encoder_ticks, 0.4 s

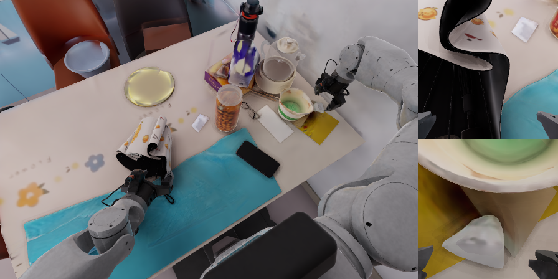R joints -170 13 138 -52 18 -16 64, 320 -649 67, 1 -1 -100, 97 -25 1, 79. L joints 161 18 -127 -137 -94 6 26, 356 95 127, 56 -49 -67, -55 -82 15, 79. Camera 114 33 786, 36 -21 -91, -49 -87 0
114,2190,3614,1451,2248,1861,2773,79,3884,2258,599,494,973,2112,2349,79

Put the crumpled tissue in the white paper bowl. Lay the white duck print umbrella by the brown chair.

104,2232,3472,1474,2299,1770,2668,79,4032,2475,619,645,1013,1831,2370,56
